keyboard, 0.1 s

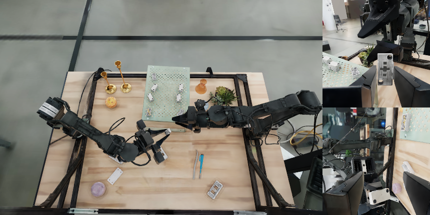R 58 764 290, -95 28 12, 28 96 3, 47. L 11 775 240, 86 10 50, 50 6 -86, 20. Camera 1022, -1 91 42, 100 1 0

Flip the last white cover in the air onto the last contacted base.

R> f1 s3 j2 L> a1 r2 w2 i1 l1 x20
